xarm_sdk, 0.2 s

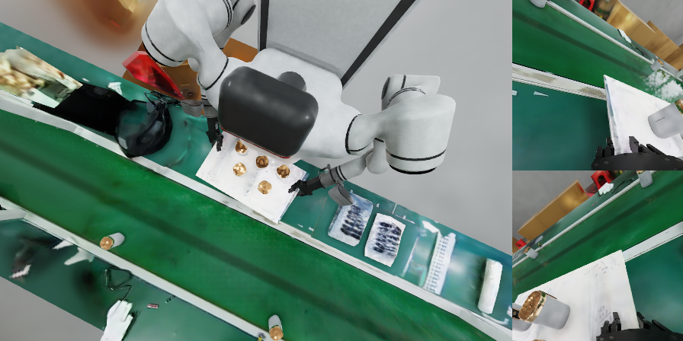R 92 -212 86, 69 32 -65, -9 -85 -52, 28. L 129 170 84, 59 -49 -64, -12 -84 53, 30. Camera 189 24 896, -9 -5 -99, -42 91 0
right.set_servo_cartesian([92.1, -212.4, 85.6, -141.0, -33.6, -30.5])
right.set_gripper_position(376)
left.set_servo_cartesian([129.0, 169.9, 83.7, 140.3, -33.8, 16.4])
left.set_gripper_position(403)

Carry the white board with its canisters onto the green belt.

right.set_servo_cartesian([91.9, -210.4, 93.5, -140.5, -33.8, -30.6])
right.set_gripper_position(296)
left.set_servo_cartesian([129.0, 167.4, 92.9, 140.3, -33.8, 16.3])
left.set_gripper_position(328)
